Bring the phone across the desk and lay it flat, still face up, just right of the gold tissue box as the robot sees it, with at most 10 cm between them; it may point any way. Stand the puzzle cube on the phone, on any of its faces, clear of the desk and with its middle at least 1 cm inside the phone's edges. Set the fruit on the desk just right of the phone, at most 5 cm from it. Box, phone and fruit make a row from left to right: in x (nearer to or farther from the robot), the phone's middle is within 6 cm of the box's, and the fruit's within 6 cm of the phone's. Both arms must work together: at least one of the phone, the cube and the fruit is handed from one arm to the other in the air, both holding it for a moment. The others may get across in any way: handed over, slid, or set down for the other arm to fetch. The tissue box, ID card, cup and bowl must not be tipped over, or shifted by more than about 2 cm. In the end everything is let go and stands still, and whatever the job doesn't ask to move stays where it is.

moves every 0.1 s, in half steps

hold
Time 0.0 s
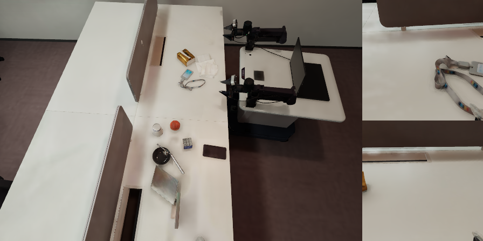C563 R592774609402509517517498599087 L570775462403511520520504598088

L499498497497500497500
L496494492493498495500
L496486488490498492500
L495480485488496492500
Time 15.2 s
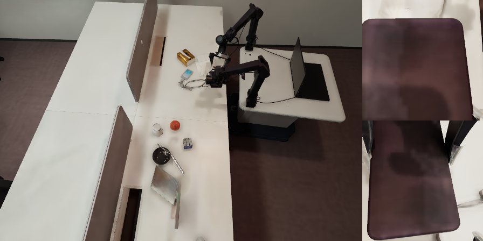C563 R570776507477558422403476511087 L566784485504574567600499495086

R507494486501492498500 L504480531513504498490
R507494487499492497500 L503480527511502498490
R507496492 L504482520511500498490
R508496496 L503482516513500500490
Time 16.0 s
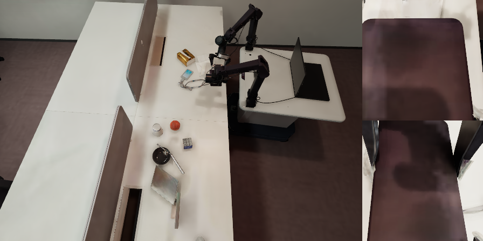C563 R570776505480558421403478508087 L566782488505573568600499494086

R503496499 L503488510509500499490
R503496499 L502492505
L501494503
hold
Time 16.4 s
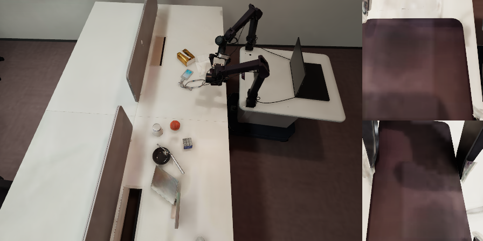C563 R571776505481558421403478508087 L566781489506571570600498494086

hold
hold
R498508480
R497518465
R496518469
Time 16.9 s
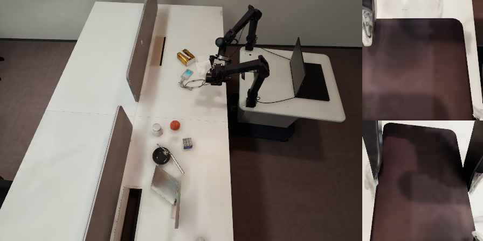C563 R571777501482557420403478506087 L566781489506571570600498494086

R486518480
R479512482
R482510485
R483510494501504496500
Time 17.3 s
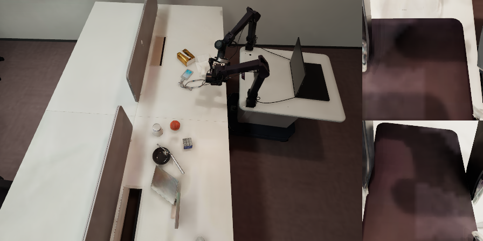C563 R569779498482557420403478506087 L566781489506571570600498494086

R479506499501504496500
R480508504500504494500
R485512505500502483500
R488514504498502474500
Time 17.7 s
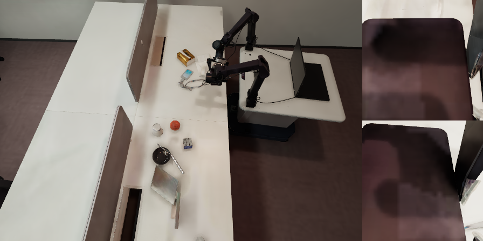C563 R567780498485558420402484507087 L566781489505571570600499494086

R495516502500502470500
R497516503501502473500
R499514504501502479500
R501512504500502483500
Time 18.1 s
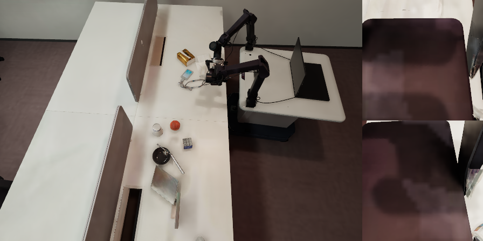C563 R567781498493559420400498507087 L566781489505571570600499494086

R499508504500502489460
R497508503500502494460
R497506503501502496460
R497506501501502496460
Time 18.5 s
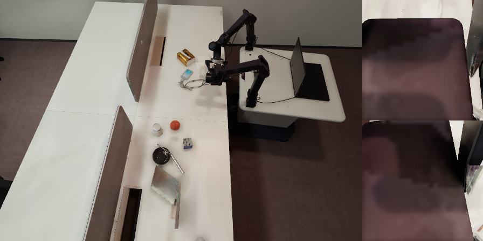C563 R567781498495559419400500507086 L566781489506571570600498494086

R495506502501502498460
R495506502
R497506501
R497504501
R497504501
R497504501
R497504501
R497504501
hold
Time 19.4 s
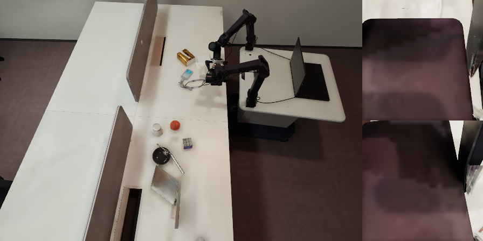C563 R567782498495559419400501507086 L566781489506571570600498495086

hold
L501500503502502501514
hold
hold
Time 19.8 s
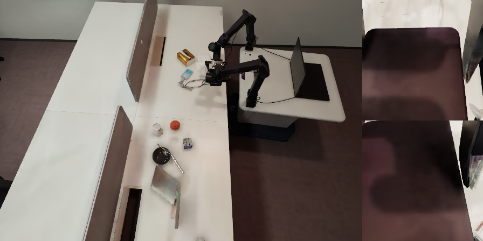C563 R566784499494561421401503510086 L566780490506569572600499493087

R503492499 L502506494
R505480493494494504490 L499508491492498497500
R508480490494492504490 L499508491494498500500
R509480510494494504490 L496488480494498500500
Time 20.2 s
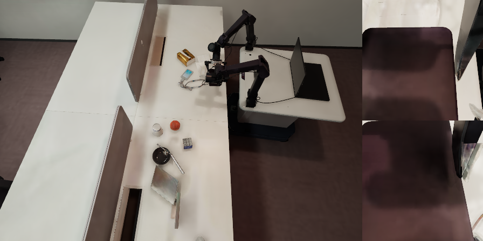C563 R566785500494561421401503510086 L566780489506570571600499493087

R508482532495496502490 L495466471
R501490551497502501490 L497460461498496499500
R492498559500508500490 L498468457499492497500
R486498563500518500490 L491484448499484497500
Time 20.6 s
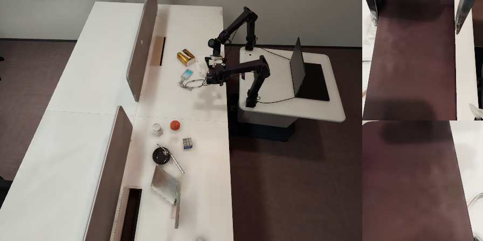C563 R566783509491560421401503513086 L565774482503571571600498498087

R481496566499524502490 L482496441497478497500
R474494569499532502490 L476508435497472497500
R468496574499536502490 L475514432497470497500
R465498575499536502490 L474518429497468497500
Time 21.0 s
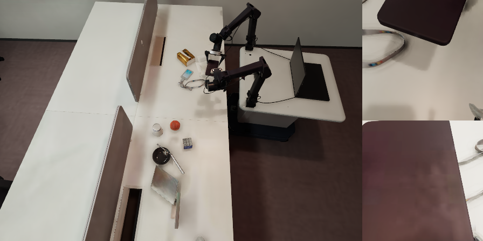C563 R563782522477559423405502530086 L560774469491571569599497516087

R466498573501536503490 L473518431497468497500
R466498573502538501490 L473520431498466495500
R468496574502538501490 L472520429498466495500
R467498577502538501490 L472520429496466494500
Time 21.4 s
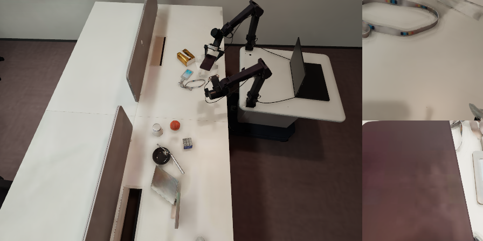C563 R558781536461560430414502550086 L556777456477572565593496537087

R467498577501538503490 L472520429496468494500
R467500577501538503490 L472520429498468495500
R467498577501538503490 L471518426497466497500
R467498577499538502490 L471516426495466496500
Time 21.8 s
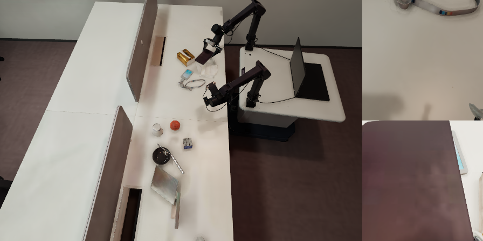C563 R553781550446560441427501568086 L551780443466574558583494556087

R466496579501540503490 L471516426495466496500
R468496580502540501490 L471518426497466497500
R467496582502540501490 L469518426497466497500
R467498582501540503490 L469516424497464497500
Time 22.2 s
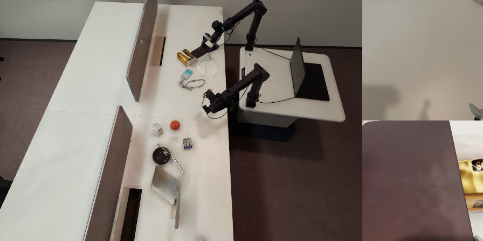C563 R548781564434560455444502583086 L546783430457576549569493572087

R467500582501540503490 L469516424495464496500
R467498582501540503490 L469516424495464496500
R469496582501538503490 L469516424495466496500
R468496584503540503490 L470516422497466497500
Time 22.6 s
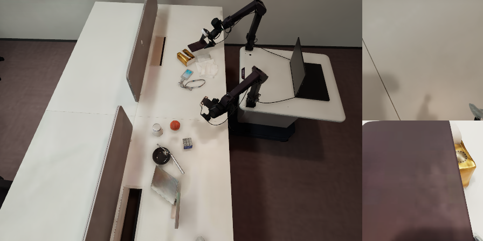C563 R544781578426560470464502593086 L541786416450578537551493585087

R468496584504540501490 L470516422496464499500
R467498582503538503490 L470516422494464498500
R467502582501536503490 L469514419494464498500
R466516573502530501490 L469514419494464498500
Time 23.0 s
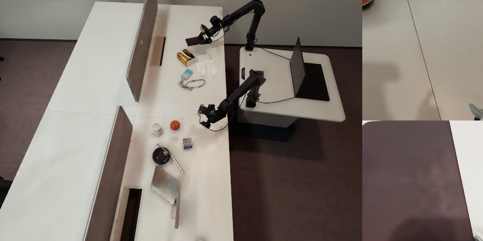C563 R539782591422561485482502598086 L536789403445580524532494595087

R462528567503522503490 L471516420497464497500
R459540556503514503490 L471514420497464497500
R459546551503508503490 L473514419494464498500
R458548547502504505490 L473514419494464498500
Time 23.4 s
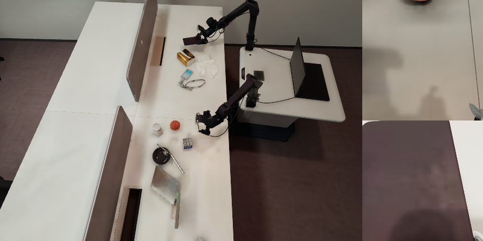C563 R533792600422562491490502599086 L531793389443582511511495599087

R458546547504502506490 L471514418494462498500
R460544543504502506490 L473512421494464498500
R463536540504504506490 L476510428494468498500
R470526530504504506490 L481508445496474499500
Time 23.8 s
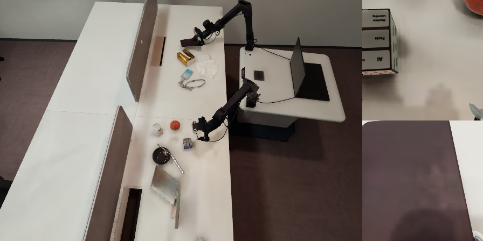C563 R528801607422562491490502599086 L527795377444583498491496600087

R475522523502502505490 L485506452496478499500
R479520518 L487504457496482501500
R482518515 L490504463496484501500
R484516516505504504490 L490502467496486501500
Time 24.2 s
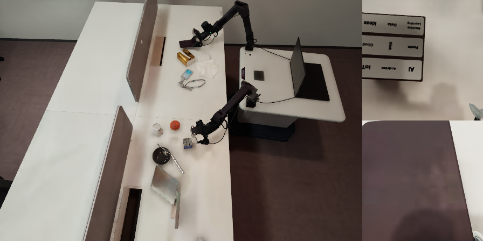C563 R525806608421561490489502599086 L525797372446584493482497598087

R485512514505504504490 L490502469496488501500
R488508515503504503490 L492500474496490501500
R489508513 L493500477496490501500
R489510513 L494500475496490501500
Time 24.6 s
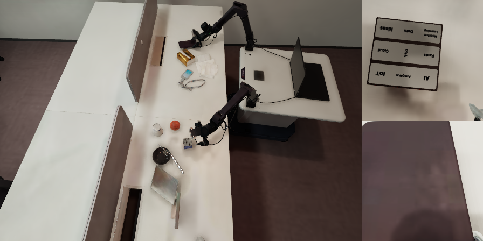C563 R524808609421561490489502599086 L524797369446584490477498597087

R488512511 L492500474496490501500
R490508509 L493502477496492501500
R492502510 L497500484496494501500
R492498510503504503490 L498498487
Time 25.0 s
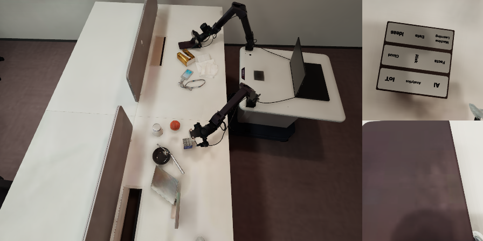C563 R523810609421561490489502599086 L523798367447584488474498597087

R493498508 L498498489
R495498509 L498498489
R497500509 L498498489
R497500508 L499498491
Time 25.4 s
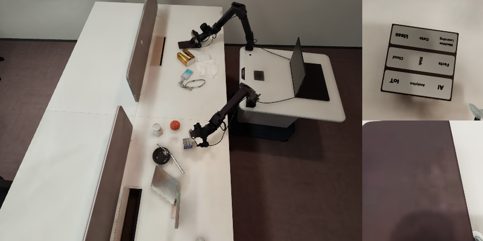C563 R523809610420560492490501600086 L523798366447584486473499596087

R499500504 L499500496
L499500497
hold
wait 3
R500504500 L492506499500512500500
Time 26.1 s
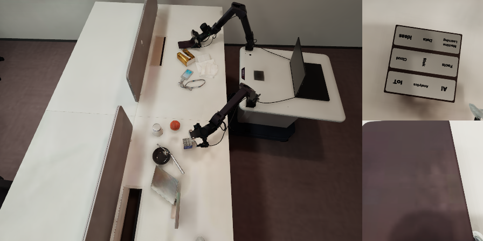C563 R522809610420560492491501600086 L523798365447583485473500596087

R500508500 L485514499500524500500
R500512500 L478530501503524499500
R502514501 L473538503503516499500
R502514501 L466542505503510499500
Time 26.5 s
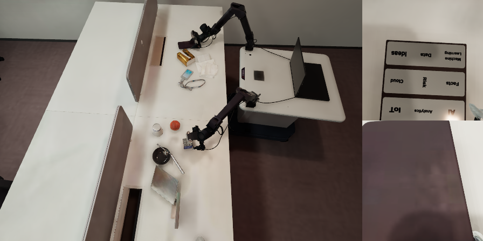C563 R522811610420560492491500600086 L518804364446584491483499599087

R502514501 L462540506502506501500
R504514499 L467534503
R504516499 L473526499
R504514499 L480516497
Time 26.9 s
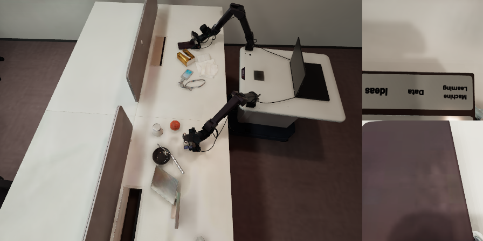C563 R522813610420559492491500600086 L513810364446584493485499599087

R504512499 L485510501
R504508499501500498514 L492504504500500500460
R504506499 L497500503500500500460
R504506499 L497498501500500500460
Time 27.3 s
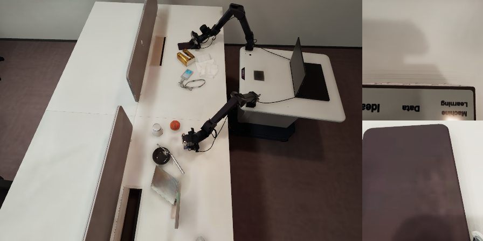C563 R521813610419558492491500600087 L511811364446584493485499599058

R509512499 L498498499500500500460
R510514497 L499498502500500500460
R510512497 L501498503500502500460
R522492499 L505474517
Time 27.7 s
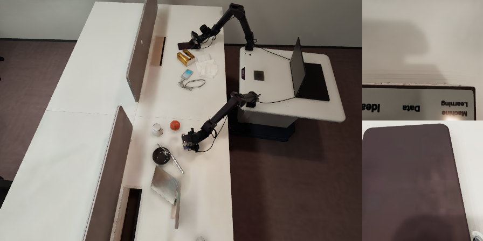C563 R522813610420559492491500600087 L512811364446584493485499599058

R531470502 L508450530
R532456494498498499500 L511442546504502499490
R528454486497496501500 L509442552506504500490
R526470462494490500500 L518462564512506496490
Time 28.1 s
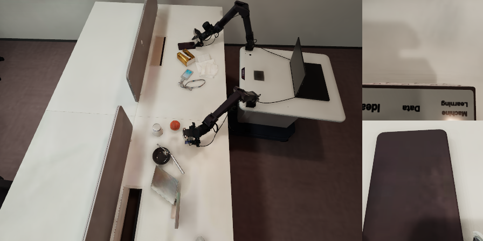C563 R527805609420559492490501600087 L514803372447585496487497599058

R523476447491486501500 L524476572515506493490
R519480433491482501500 L522478577517508493490
R518480430489484502500 L519476579517508495490
R517480432489484502500 L521476579517508495490
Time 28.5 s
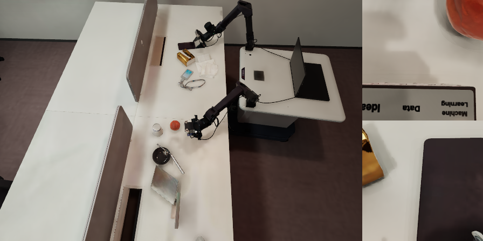C563 R531801598420557481480505598087 L518799386452587506490488599058

R517478432489484502500 L522478577517508493490
R516474431490484505500 L522478577517508493490
R516476431488484504500 L524478578517508493490
R517478432488484504500 L524478578519508494490
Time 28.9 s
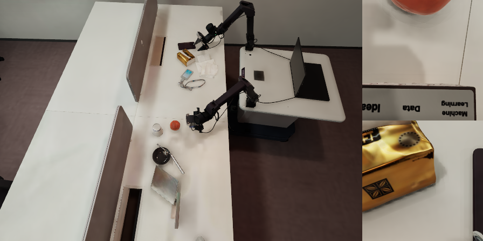C563 R534798585422554469470511595087 L522796399457589516494480598058

R517476432488486504500 L524478578519508494490
R516474431488484504500 L524480578519506494490
R516474431488484504500 L525480581517506493490
R517476434488484504500 L523478580519508494490
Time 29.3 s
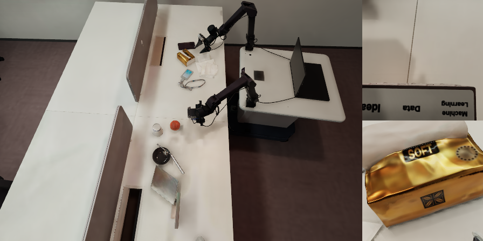C563 R537794573424550458461516591087 L526793413462589526497471596058

R517476432490484505500 L523478580519508494490
R517476432490484505500 L525478579519508494490
R517474432488484504500 L525478579519506494490
R517474432488484504500 L525478581519506494490
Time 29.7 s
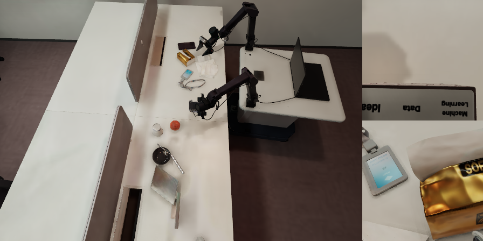C563 R539790560428545448451520585087 L530789427467587536499462592058

R517474432488484504500 L525480581520508492490
R517474432488484504500 L525480581520508492490
R517472434488484504500 L527478581520508492490
R516470431488484504500 L527478581520506492490
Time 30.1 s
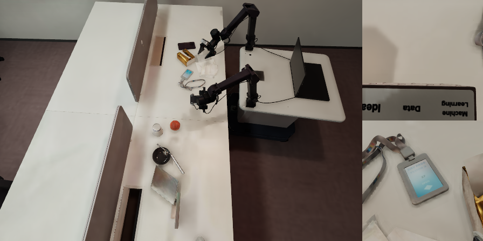C563 R543787548433541438443524578087 L534786440473585545501453589058

R516470429488484504500 L527478581520506492490
R516472431488484504500 L527478579520506492490
R515476433488484504500 L527478579520506490490
R515478433489484502500 L527478579522506491490
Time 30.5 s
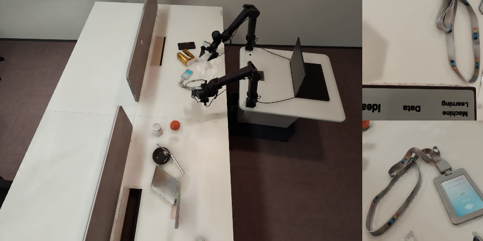C563 R546782535439535429434527570087 L538783454479582554502445584058

R515476433490484503500 L528478578522508491490
R517474432490484505500 L528478578520508490490
R517476432488484504500 L529476580520506492490
R517478434489484502500 L529478580520506492490
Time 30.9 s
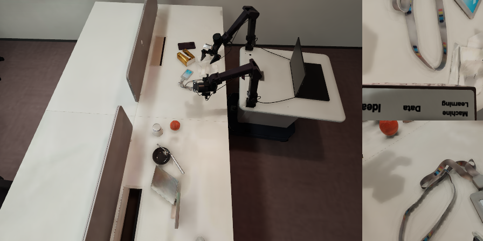C563 R549778523445529421427530562087 L543780468486577562503437578058

R515476433489484502500 L525476579522506493490
R516476436488484504500 L523478574520506492490
R516480442490486503500 L521478567520506492490
R511484457493490502500 L516482550515504495490
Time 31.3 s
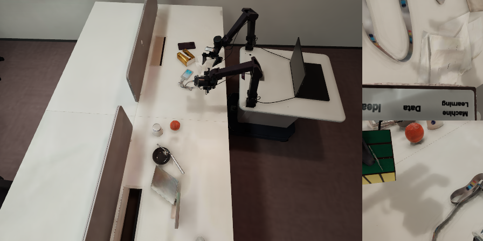C563 R551775512452523415421532553087 L547777480491572569503431572058

R508486465493492502500 L513484541513502494490
R507488468493492502500 L513486536512502496490
R508490471496492501500 L513486534512504496490
R507488475496494501500 L511486529511502498490
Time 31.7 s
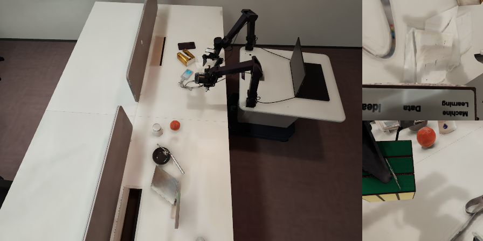C563 R553773506456520413419532549087 L548776486494569572502428569058

R505492480496496501500 L509488524510502497490
R505496485 L508488520509502499490
R505494485497496501500 L508490520509502499490
R504492482 L508488520509502499490
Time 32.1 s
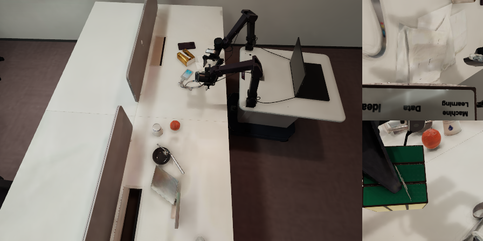C563 R553772504457519412418533547087 L549775489495568574502426568058

R504492482496496501500 L509488522510502497490
R503496486 L509488518510502497490
R501496492 L508490513507502498490
R502496494 L506492508
